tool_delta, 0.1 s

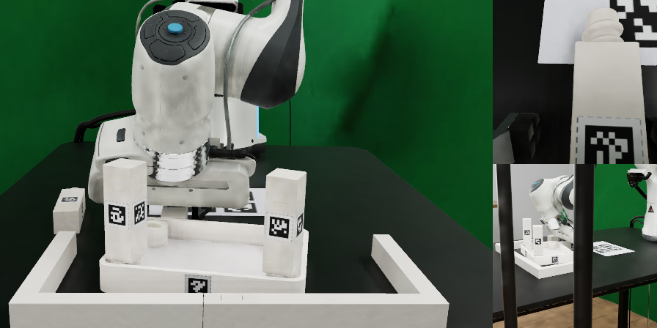R -93 255 744, -7 83 55, 100 3 8, 57. Camera 276, 1 24 97, 100 -3 0

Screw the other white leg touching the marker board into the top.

R504506501496499500501
